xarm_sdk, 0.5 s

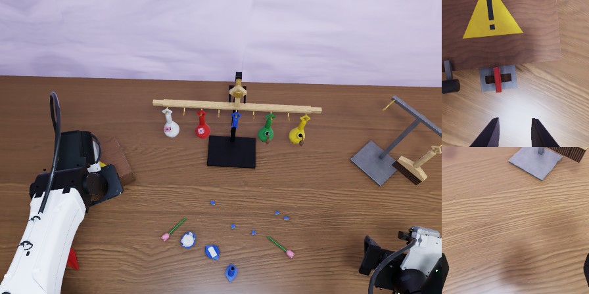R 203 -299 184, 76 -15 -63, -20 -98 0, 96. L 337 320 138, 36 9 -93, 41 -91 7, 26. Camera 66 59 849, 47 -1 -88, 1 -100 2
right.set_servo_cartesian([202.8, -298.9, 183.7, -179.6, -51.1, -11.7])
right.set_gripper_position(846)
left.set_servo_cartesian([337.0, 319.9, 138.5, 175.9, -21.5, 25.6])
left.set_gripper_position(231)

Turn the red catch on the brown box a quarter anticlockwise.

right.set_servo_cartesian([202.8, -298.8, 183.7, -179.6, -51.1, -11.8])
left.set_servo_cartesian([335.9, 336.3, 133.6, 180.0, -13.5, 29.0])
